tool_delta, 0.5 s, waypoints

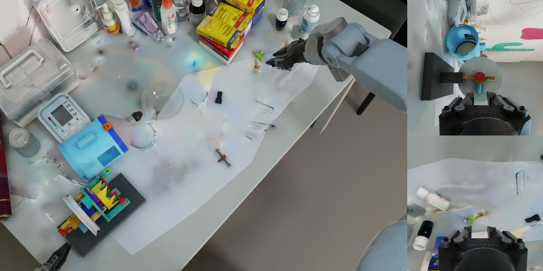R 188 1202 674, -44 83 34, -66 -5 -75, 30. L -316 1158 159, 52 2 85, 1 -100 2, 25. Camera 1280, 0 94 35, 100 0 0

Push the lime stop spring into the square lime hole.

R497485532512508508501 L500501500501500499501
